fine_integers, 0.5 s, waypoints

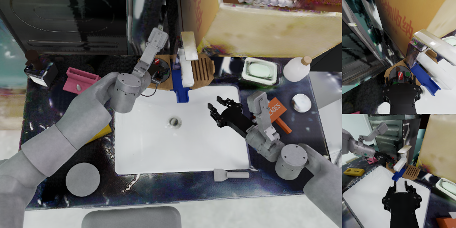R 455 -254 278, 77 53 -37, 57 -82 0, 30. L 621 -90 225, 69 -38 -61, -48 -88 0, 16. Camera 161 -5 1012, 34 -14 -93, -7 -99 13
45469,-25442,27754,-22520,-7019,-15253,2994,62092,-8971,22461,25539,-6588,12562,1567

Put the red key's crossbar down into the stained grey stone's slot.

45397,-25402,27698,-22518,-7027,-15251,2956,62095,-8906,22621,23369,-10270,11443,0
